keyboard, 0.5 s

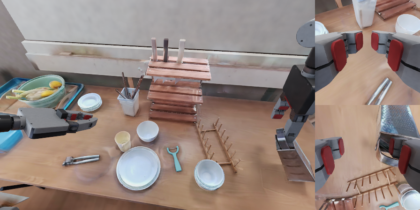R 521 519 379, 19 98 -5, -27 0 -96, 106. L -307 556 455, 49 65 58, 76 1 -65, 24. Base. Camera 714, 0 71 71, 100 0 0

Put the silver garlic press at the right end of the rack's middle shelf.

R> f2 w5 L> x1
